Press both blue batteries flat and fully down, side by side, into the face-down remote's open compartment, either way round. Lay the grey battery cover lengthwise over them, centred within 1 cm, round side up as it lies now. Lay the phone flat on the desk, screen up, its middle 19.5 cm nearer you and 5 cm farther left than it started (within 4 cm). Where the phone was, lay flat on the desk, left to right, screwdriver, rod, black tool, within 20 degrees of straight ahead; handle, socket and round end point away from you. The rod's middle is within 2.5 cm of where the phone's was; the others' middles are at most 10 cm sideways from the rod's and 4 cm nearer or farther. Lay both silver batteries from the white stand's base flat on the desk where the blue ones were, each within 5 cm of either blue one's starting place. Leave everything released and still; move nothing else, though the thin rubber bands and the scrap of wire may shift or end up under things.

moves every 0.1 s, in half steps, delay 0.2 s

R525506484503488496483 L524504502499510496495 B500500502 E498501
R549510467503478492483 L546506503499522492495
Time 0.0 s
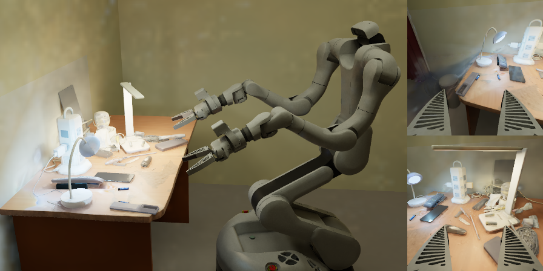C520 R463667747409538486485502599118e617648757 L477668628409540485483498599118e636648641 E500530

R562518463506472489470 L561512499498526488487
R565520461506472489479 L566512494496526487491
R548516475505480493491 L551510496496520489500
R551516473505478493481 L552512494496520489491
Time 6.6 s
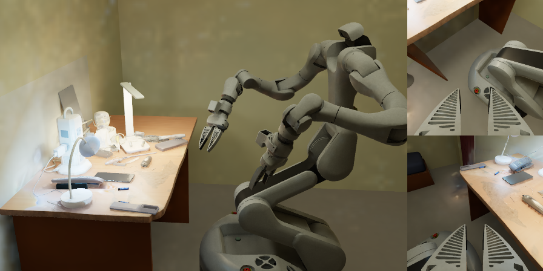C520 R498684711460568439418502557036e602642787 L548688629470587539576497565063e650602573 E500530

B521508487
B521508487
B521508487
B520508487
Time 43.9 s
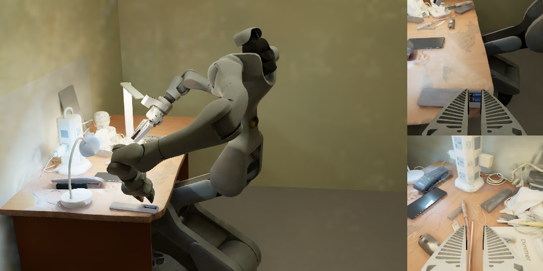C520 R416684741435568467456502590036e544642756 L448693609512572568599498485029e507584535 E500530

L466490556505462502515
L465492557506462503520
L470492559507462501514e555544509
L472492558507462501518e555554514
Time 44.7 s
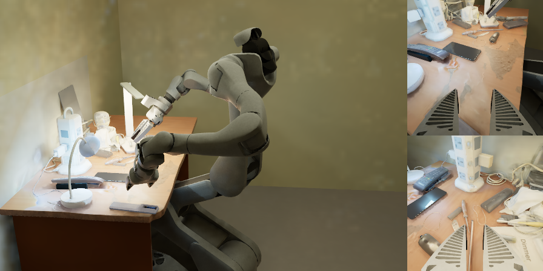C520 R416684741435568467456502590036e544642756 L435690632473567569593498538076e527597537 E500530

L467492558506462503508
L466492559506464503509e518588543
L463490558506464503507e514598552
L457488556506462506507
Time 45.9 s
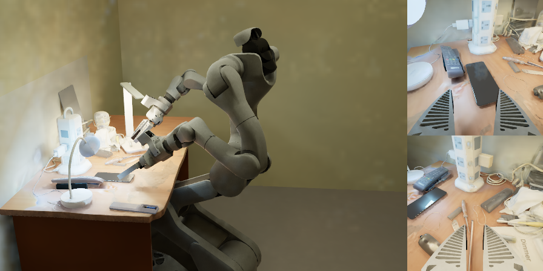C520 R416684741435568467456502590036e544642756 L415691666425557533539498592096e532646575 E500530

L477498530503480505500
L479496520502484504500
L484498517503486501500
L485496515504488503500
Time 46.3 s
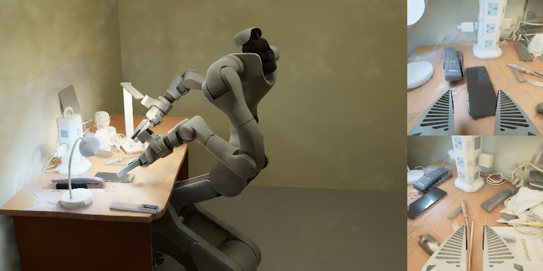C520 R416684741435568467456502590036e544642756 L411691671420556523525497597096e531652588 E500530

L487496514502490504500
L489498510501490502500
L490498512501490502500
L489498513501492502500
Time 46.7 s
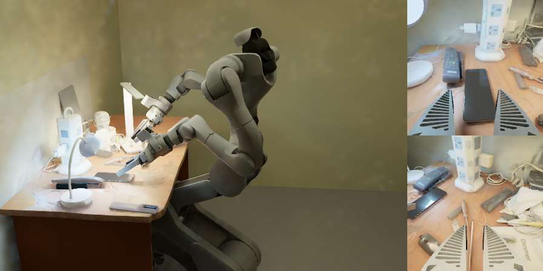C520 R416684741435568467456502590036e544642756 L409691673418555518519497598096e531653594 E500530

Re500500500 L492498506e498504517
L493496504501494502500e499502514
L496496505
L495496503
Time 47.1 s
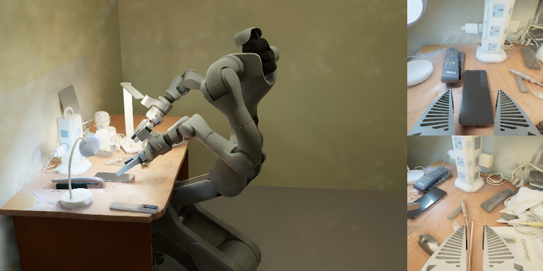C520 R416684741435568467456502590036e544642756 L408692675417555514515497599096e530654599 E500530

L496496500
L497498499
hold
L497498499
L499498498
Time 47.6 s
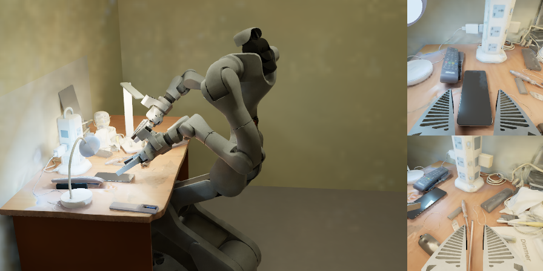C520 R416684741435568467456502590036e544642756 L407691676417554513514496599096e530655600 E500530

hold
L483514502
L471526504
L478520505
L482518509
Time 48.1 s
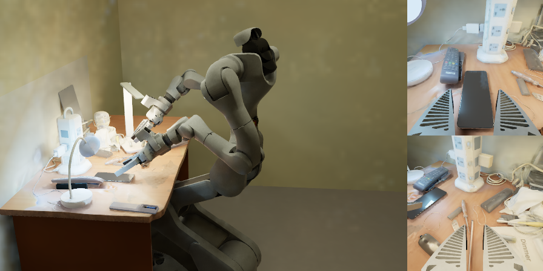C520 R416684741435568467456502590036e544642756 L405693675417554513513497599096e529655600 E500530

L481520508
L481520508
L488514507
L489512506
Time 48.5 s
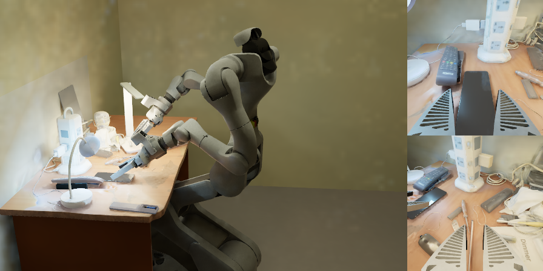C520 R416684741435568467456502590036e544642756 L400697676417554512513497599096e526656601 E500530

L491512505
L491510505
L491510505
L491510505
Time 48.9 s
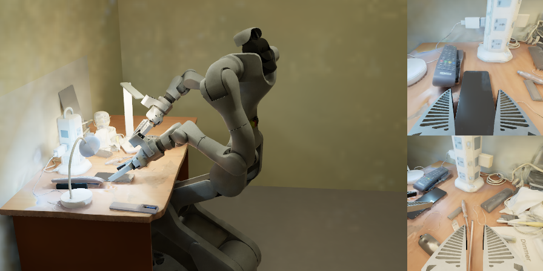C520 R416684741435568467456502590036e544642756 L399699676417554512513497599096e524656602 E500530

L494508506
L496508505
L497506504502502499468
L499504503502502499468
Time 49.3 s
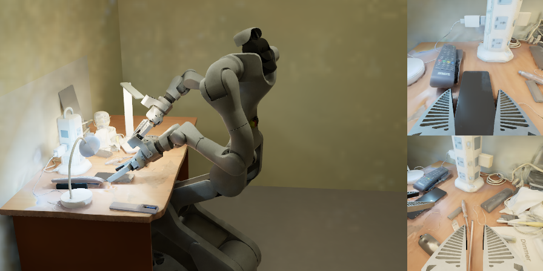C520 R416684741435568467456502590036e544642756 L397700677417554513513497599096e523657602 E500530

L501502502500502500484
L500502500500500500491
L501502502502500499491
L501502502502500499491
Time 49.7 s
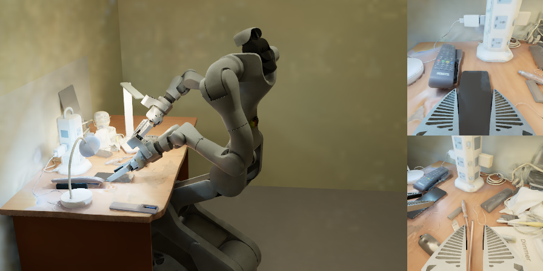C520 R416684741435568467456502590036e544642756 L397701677417554513514497599074e523657602 E500530

hold
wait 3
L504474500500504500490
L506446499
L521450493498518501490
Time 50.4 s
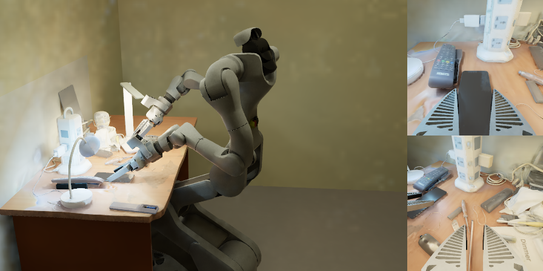C520 R416684741435568467456502590036e544642756 L397700677417554514514496599074e523656601 E500530

L539468493498530501490
L552486486498536501490
L557492488498538501490
L559496487496538502490
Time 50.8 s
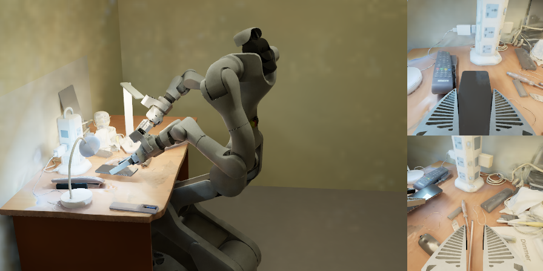C520 R416684741435568467456502590036e544642756 L403692678420554527529495596074e524654591 E500530

L560498489496540502490
L559494491498540501490
L559496491498540501490
L560498493498540501490
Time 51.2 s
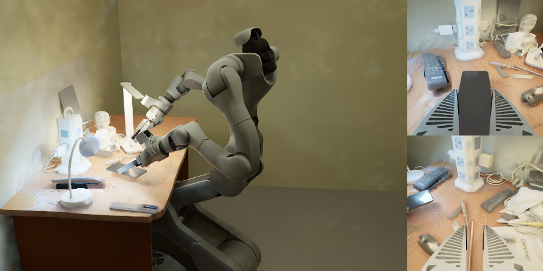C520 R416684741435568467456502590036e544642756 L415691676430553548554496584074e525644569 E500530

L562500494498540501490
L562500494498540501490
L562504492498540501490
L562508492497538499490
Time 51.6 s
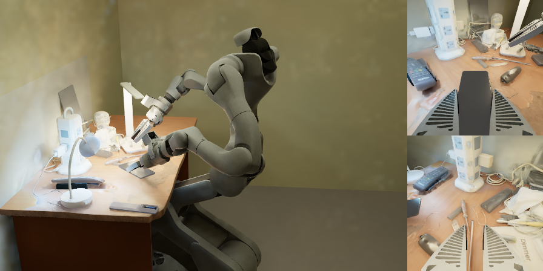C520 R416684741435568467456502590036e544642756 L427690675446553565575496566073e523629552 E500530

L562508492499538498490
L560506493500540500490
L560508493498540501490
L553512493498536501490
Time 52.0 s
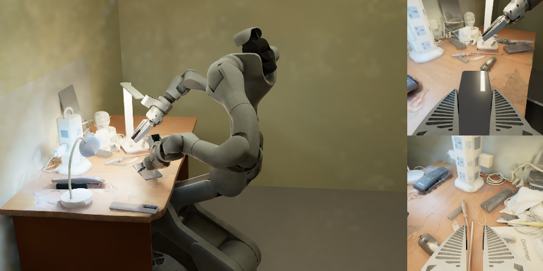C520 R416684741435568467456502590036e544642756 L440690673466553577590496543073e519617543 E500530

L541512492499530503490
L523510492499518503490
L510516497499508503490
L504520498
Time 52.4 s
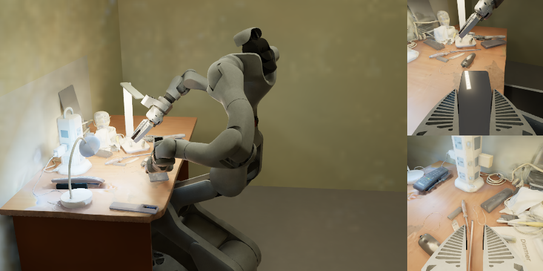C520 R416684741435568467456502590036e544642756 L451692672486553583598495520073e514610540 E500530

L502520499499504503490
L498516501
L498512501
L498506501
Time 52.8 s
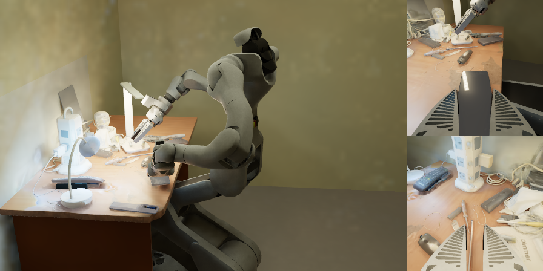C520 R416684741435568467456502590036e544642756 L452696671487554583598496518073e512610540 E500530

L498508501
L498512501
L496512500
L494506501499502503522
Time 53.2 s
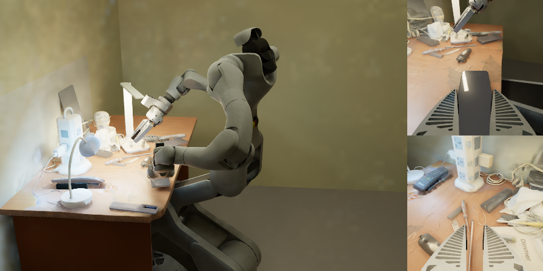C520 R416684741435568467456502590036e544642756 L452698671487554583598496518073e512611541 E500530

L496502500499502503522
L498500501498500501516e505508502
Le506508503
hold
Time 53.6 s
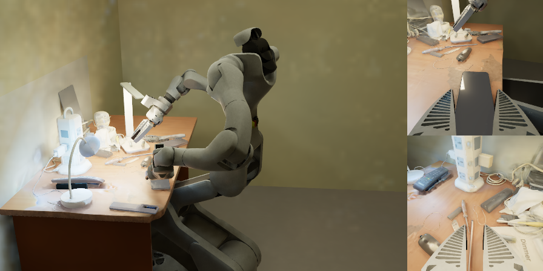C520 R416684741435568467456502590036e544642756 L452699672488554583598496517092e511612541 E500530

hold
hold
hold
hold
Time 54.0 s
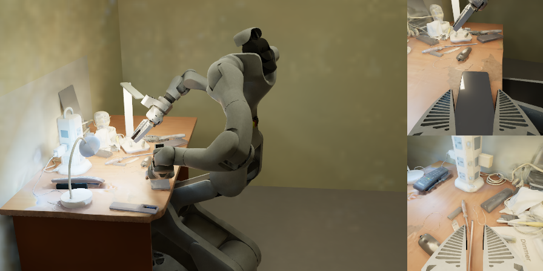C520 R416684741435568467456502590036e544642756 L452699672487554583598496517093e512612541 E500530

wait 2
R528512506498502505484 L504476498
R553522510497504511484 L507450496
R558534503496504509493 L512454498
R558542499495504507500 L535466486
